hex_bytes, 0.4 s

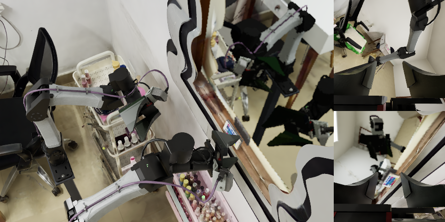R 192 897 517, 98 9 16, 0 87 -49, 66. L -94 1012 647, 38 -4 -92, -40 -91 -13, 75. Camera 1475, 0 81 59, 100 0 0

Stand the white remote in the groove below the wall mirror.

88684262B7F48017FE008800800800800800800210
